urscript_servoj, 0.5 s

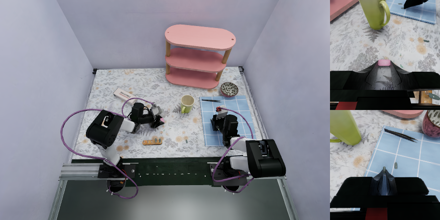R joints 3 73 8 38 -11 -5, 296 -258 25, 86 24 -45, 27 -96 0, 7. L joints -23 101 31 39 44 21, 301 59 26, 30 -88 -36, -94 -33 1, 36. Camera -177 29 949, 51 1 -86, 0 -100 -1
servoj([0.0589, 1.2770, 0.1372, 0.6566, -0.1979, -0.0951]) # right
rq_move(237) # right
servoj([-0.4017, 1.7690, 0.5497, 0.6879, 0.7670, 0.3709]) # left
rq_move(154) # left

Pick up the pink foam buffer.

servoj([0.0526, 1.0387, 0.2716, 0.3278, -0.2849, -0.1156]) # right
rq_move(248) # right
servoj([-0.3791, 1.5913, 0.6747, 0.3478, 0.8483, 0.4353]) # left
rq_move(182) # left
